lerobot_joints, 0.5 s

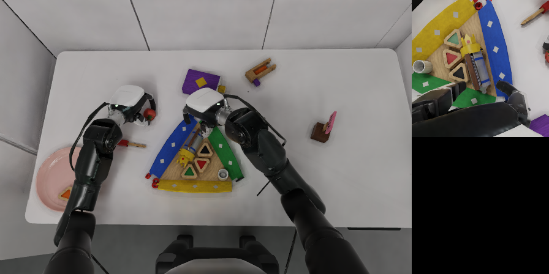R joints -35 -4 26 -1 -53 12 61, 432 41 81, -28 18 -94, 71 70 -8, 49, tips -13 117 172, -10 189 169, -14 119 104, -35 126 109, -55 129 107. L joints -25 25 -16 6 51 6 -43, 505 190 20, -8 -25 -97, 96 -29 0, 36, tips 3 121 175, 1 180 172, 10 120 106, 31 124 110, 49 127 105. Camera 150 -7 849, 32 2 -95, -2 -100 -3
{"right_j1.pos": -35.3, "right_j2.pos": -3.9, "right_j3.pos": 26.0, "right_j4.pos": -1.0, "right_j5.pos": -53.3, "right_j6.pos": 11.8, "right_j7.pos": 61.0, "right_grip.pos": 51, "right_thumb_x.pos": -12.9, "right_thumb_y.pos": 117.4, "right_thumb_z.pos": 172.3, "right_index_x.pos": -10.4, "right_index_y.pos": 188.9, "right_index_z.pos": 169.1, "right_middle_x.pos": -13.7, "right_middle_y.pos": 119.1, "right_middle_z.pos": 104.2, "right_ring_x.pos": -34.7, "right_ring_y.pos": 125.6, "right_ring_z.pos": 109.1, "right_little_x.pos": -54.6, "right_little_y.pos": 129.3, "right_little_z.pos": 106.5, "left_j1.pos": -25.3, "left_j2.pos": 25.5, "left_j3.pos": -15.7, "left_j4.pos": 5.6, "left_j5.pos": 51.1, "left_j6.pos": 6.1, "left_j7.pos": -43.5, "left_grip.pos": 38, "left_thumb_x.pos": 3.1, "left_thumb_y.pos": 121.0, "left_thumb_z.pos": 175.1, "left_index_x.pos": 1.0, "left_index_y.pos": 180.0, "left_index_z.pos": 171.6, "left_middle_x.pos": 10.4, "left_middle_y.pos": 120.4, "left_middle_z.pos": 106.5, "left_ring_x.pos": 30.7, "left_ring_y.pos": 123.8, "left_ring_z.pos": 110.2, "left_little_x.pos": 48.7, "left_little_y.pos": 127.5, "left_little_z.pos": 104.9}

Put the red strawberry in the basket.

{"right_j1.pos": -33.5, "right_j2.pos": -9.2, "right_j3.pos": 22.3, "right_j4.pos": -2.9, "right_j5.pos": -48.4, "right_j6.pos": 8.2, "right_j7.pos": 61.1, "right_grip.pos": 58, "right_thumb_x.pos": -12.9, "right_thumb_y.pos": 117.8, "right_thumb_z.pos": 172.3, "right_index_x.pos": -10.3, "right_index_y.pos": 188.1, "right_index_z.pos": 169.1, "right_middle_x.pos": -13.7, "right_middle_y.pos": 119.1, "right_middle_z.pos": 104.2, "right_ring_x.pos": -34.7, "right_ring_y.pos": 125.6, "right_ring_z.pos": 109.1, "right_little_x.pos": -54.6, "right_little_y.pos": 129.3, "right_little_z.pos": 106.5, "left_j1.pos": -26.9, "left_j2.pos": 26.3, "left_j3.pos": -14.2, "left_j4.pos": 0.7, "left_j5.pos": 50.5, "left_j6.pos": 8.0, "left_j7.pos": -47.9, "left_grip.pos": 28, "left_thumb_x.pos": 3.2, "left_thumb_y.pos": 120.1, "left_thumb_z.pos": 175.3, "left_index_x.pos": 1.0, "left_index_y.pos": 180.2, "left_index_z.pos": 171.7, "left_middle_x.pos": 10.4, "left_middle_y.pos": 120.4, "left_middle_z.pos": 106.5, "left_ring_x.pos": 30.7, "left_ring_y.pos": 123.8, "left_ring_z.pos": 110.2, "left_little_x.pos": 48.7, "left_little_y.pos": 127.5, "left_little_z.pos": 104.9}
